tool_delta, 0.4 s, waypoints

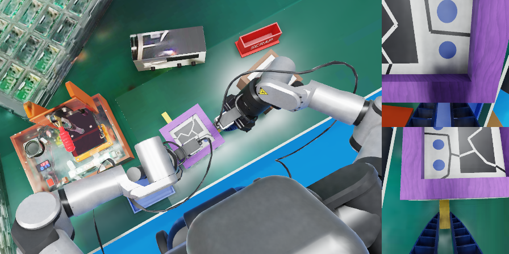R 110 1017 170, -40 87 -28, -57 0 82, 16. L -64 1016 47, 7 100 7, 59 1 -81, 16. Camera 1071, 0 99 16, 100 0 0

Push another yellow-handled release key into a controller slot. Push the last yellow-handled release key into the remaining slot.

R499492499491500517484 L507472501498500521484
